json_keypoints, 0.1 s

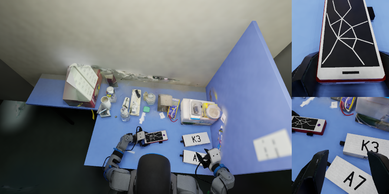R 163 -260 198, 73 36 -58, 41 -91 -5, 50. L 259 31 11, 22 -84 -49, -97 -25 -1, 69. Camera 6 42 1026, 50 2 -87, 8 -100 2
{"right": {"points": [75.2, -303.8, 267.4, 148.2, -228.6, 199.4, 177.0, -292.0, 195.9]}, "left": {"points": [232.3, 132.6, 69.6, 215.6, 20.2, 10.7, 302.0, 42.4, 11.2]}}

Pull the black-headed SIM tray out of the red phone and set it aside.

{"right": {"points": [79.8, -288.3, 259.6, 152.3, -217.1, 188.5, 178.0, -273.7, 185.4]}, "left": {"points": [219.2, 134.3, 72.8, 211.8, 23.0, 14.0, 286.4, 45.0, 14.4]}}
